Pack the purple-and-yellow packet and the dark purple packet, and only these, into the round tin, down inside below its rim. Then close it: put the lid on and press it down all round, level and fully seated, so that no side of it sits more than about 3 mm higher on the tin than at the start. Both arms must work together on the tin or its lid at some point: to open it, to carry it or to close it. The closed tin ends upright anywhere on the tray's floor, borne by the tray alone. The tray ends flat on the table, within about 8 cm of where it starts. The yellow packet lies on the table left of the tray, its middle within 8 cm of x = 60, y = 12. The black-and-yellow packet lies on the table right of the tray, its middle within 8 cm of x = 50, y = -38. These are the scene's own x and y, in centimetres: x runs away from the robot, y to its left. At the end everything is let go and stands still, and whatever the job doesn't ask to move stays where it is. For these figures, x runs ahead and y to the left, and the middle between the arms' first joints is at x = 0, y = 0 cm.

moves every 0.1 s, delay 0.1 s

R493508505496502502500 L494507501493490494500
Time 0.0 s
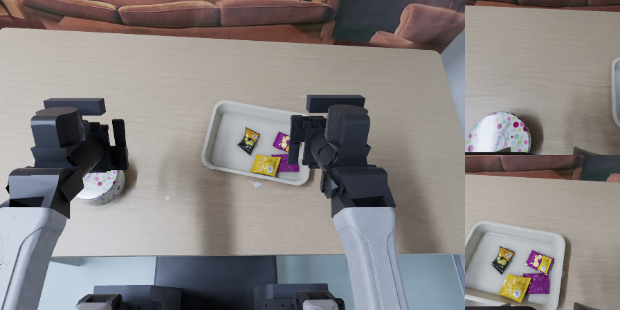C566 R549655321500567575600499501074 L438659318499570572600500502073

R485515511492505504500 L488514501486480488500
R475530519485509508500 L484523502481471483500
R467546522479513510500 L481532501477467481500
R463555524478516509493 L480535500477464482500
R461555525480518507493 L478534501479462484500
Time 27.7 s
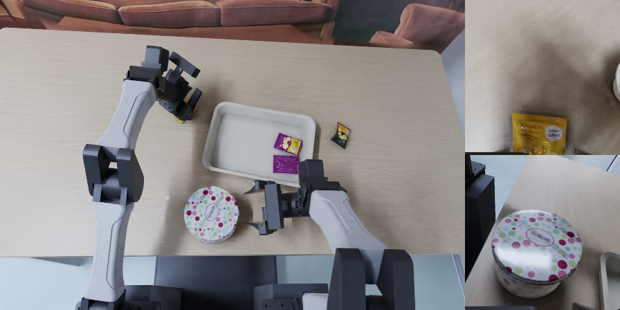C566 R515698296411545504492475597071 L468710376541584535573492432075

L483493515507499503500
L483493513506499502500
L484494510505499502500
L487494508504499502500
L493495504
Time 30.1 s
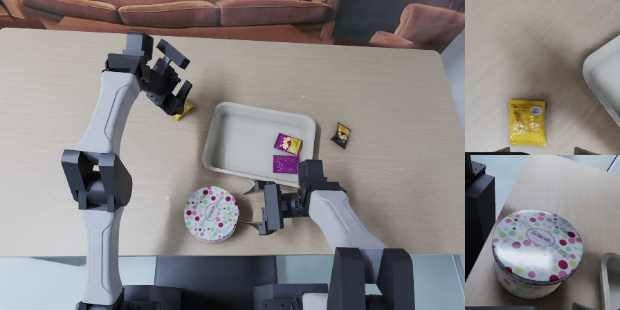C566 R515698296411545504492475597071 L464693368546582534567493426075

L514486414500516483500
L516489415501516483500
L515490416502516482500
L515490416502516482500
L514490418503516482500
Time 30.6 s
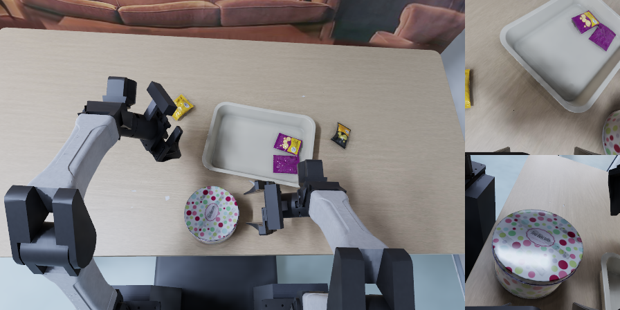C566 R515698296411545504492475597071 L467690333565572523551480416075

L515490419503516482500
L515491419503516482500
L514502423503515481500
L513513429504514481500
L511526453504511483500
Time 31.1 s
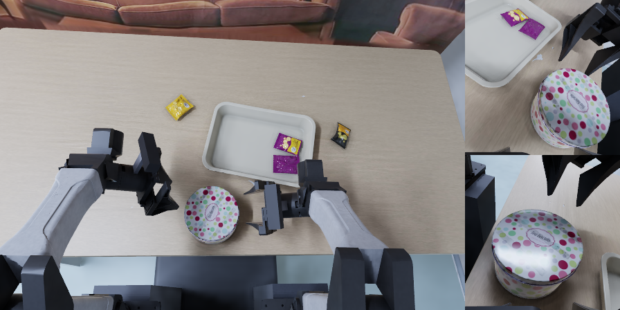C566 R515698296411545504492475597071 L470690300581558510531472409075

L509532474505508485500
L506520491505505489500
L504511492500503493500
L504503494500501495500
L503502495499500496500
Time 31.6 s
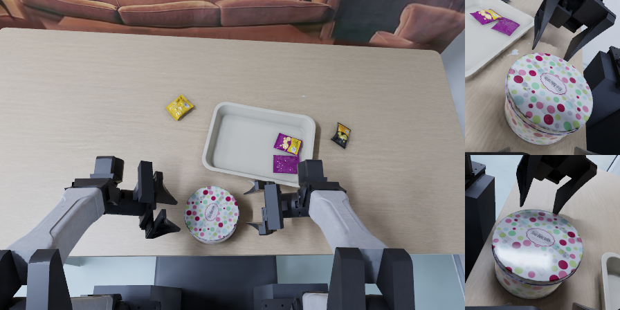C566 R515698296411545504492475597071 L472698291588548505520474406075

L503502494498500496500
L502502494498500497500
L502502496498500497500
L501502497
L500502498
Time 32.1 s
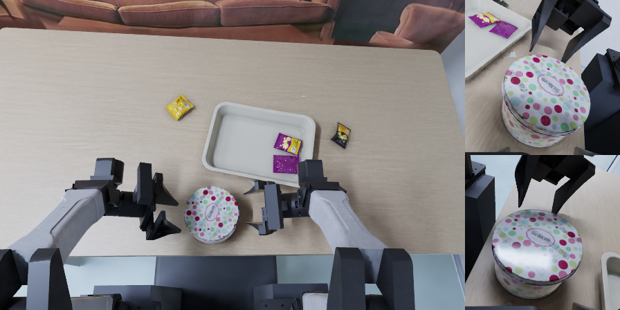C566 R515698296411545504492475597071 L473698290589545505519473406075

hold
hold
hold
hold
R494500499500498500500 L505501499499501501500
R488500498500496499500 L510501499499503502500
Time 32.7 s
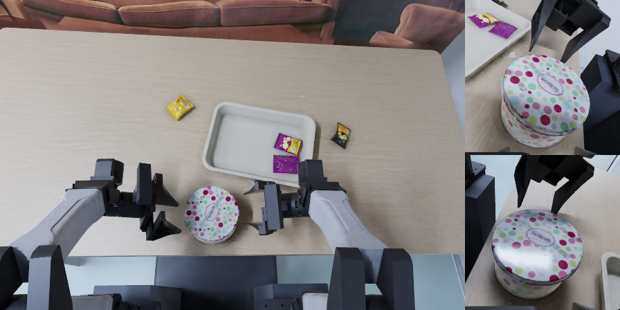C566 R515698296411545504491475596071 L473699290589544505519472406075

R484501496500495499500 L513502499499503502500
R484501496499495499500 L515502498498504503500
R488502497499497498500 L512503498498502504500
R492502498499498498500 L509503498498501504500
R495502500 L506504499497500505500
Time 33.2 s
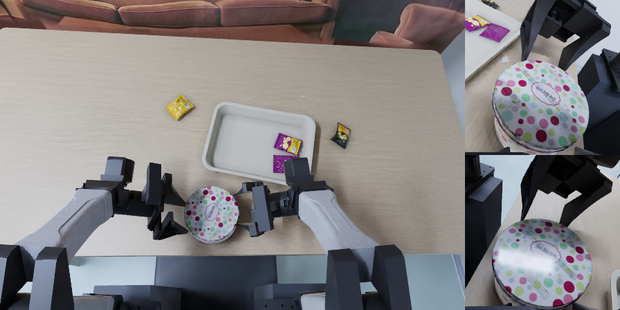C566 R509699295411546498484474595071 L478699290590545501514474405075

R496502499499500497500 L505503499498500505500
R494499497498499500500 L505500500500501502500
R492496495498498502500 L508496500501502500500
R489493493499496505500 L510494500502503498500
R487490491498496507500 L512491500502504496500
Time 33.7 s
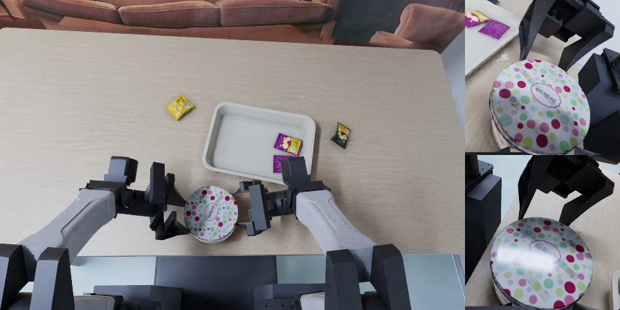C566 R508699296412547498484475596071 L478700290589546500515472405075

R484488490498495509500 L514489500503505494500
R482486488498494511500 L516486501504505493500
R479483486497493512500 L519483501504506491500
R477481485497493514500 L521481501504506489500
R477481486497493514500 L521481501504506489500
R477482485497493514500 L520481500504506489500
R477481487499492514500 L520480501502505490500
R477480488501491514500 L520479502499504490500
R477479490503489514500 L520479503497503490500
R476479491505489515500 L520478504495501490500
R476478494508488515500 L519477505493500490500
R476477494510487515500 L518475506491499490500
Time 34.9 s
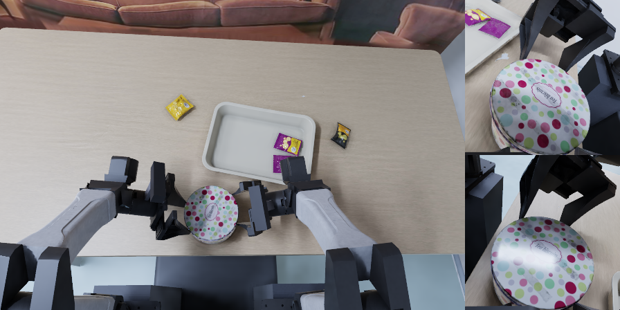C566 R508699296412548497482473595072 L479700290589546500517469406075

R476476495512486516500 L518474507490498490500
R475474496514485516500 L518472508490497490500
R475474494511487516500 L517472509493498490500
R475474493508489517500 L517473510497500490500
R475475491504490517500 L517473511500501490500
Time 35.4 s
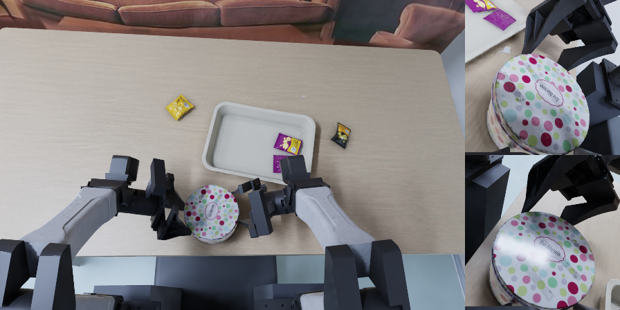C566 R508699298413549496475462589072 L479699288589546500522456413075

R475475490502491516500 L517474512502502490500
R479478493502493514500 L514478511502502492500
R483482495502495511500 L511481510502502494500
R487485498502496509500 L508485509502502496500
R491488500501498506500 L505489509502501498500
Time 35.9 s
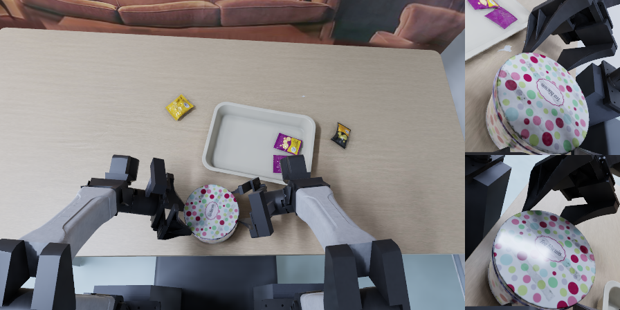C566 R508699298413549496474460588072 L479699288588547499524454414075

R495490503502499504500 L502492508502501500500
R498494505502500502500 L499496507502500502500
R505493505500503503500 L492495508504499500500
R512492504498506504500 L486495508506498499500
R514490500494509504489 L485493510512500499487
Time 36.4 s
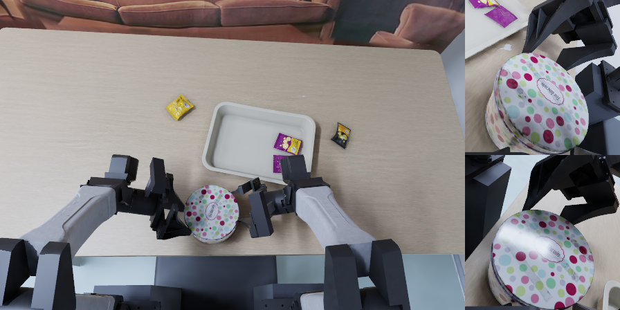C566 R509699298413549497475461588072 L478699288588547499524453415075

R514488498490511503489 L487491510517504500487
R510486494486511502483 L491488509521508501482
R509483493484512502486 L492485510525510502487
R508481495483513502477 L493482514529511502477
R508480498484514501490 L492481516530511503491
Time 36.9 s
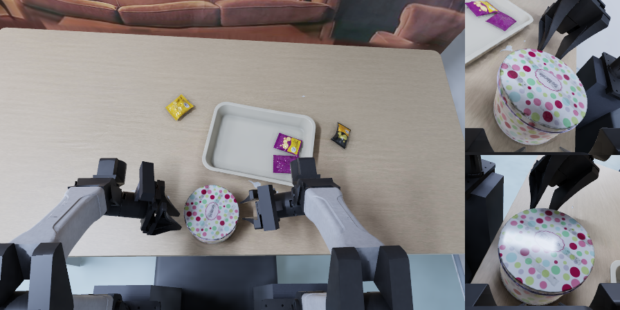C566 R513698294412548498486479597037 L473699288589546502520466408038

R508478500484514501475 L492481516530511503475
R509477501484514500491 L492481517530511503491
R507480504491511500492 L494483516524509503492
R505484507497507500507 L496486515518506503507
R504487508501504500500 L497487514512503502500
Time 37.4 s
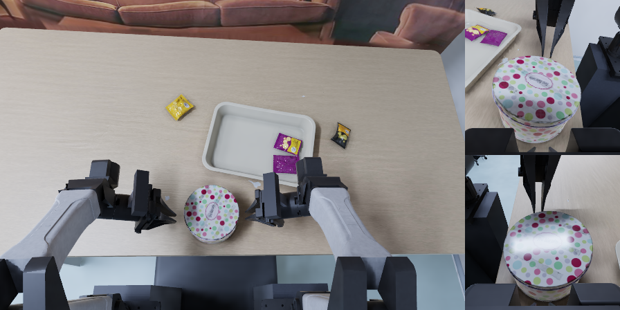C566 R515695291412548499500502600013 L471696289589546503509489401013

R504488509503503500500 L498488512509501502500
R503488509504502500500 L498488512508501502500
R503488509504502500500 L498488511507500502500
R503490508504501500500 L498490509506500502500
R502494505 L498495504503500502500
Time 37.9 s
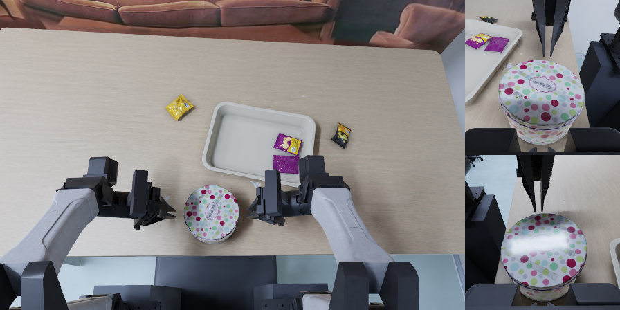C566 R516693292412548502503502600012 L471694292589546505507497400012

R501498502
hold
hold
hold
hold
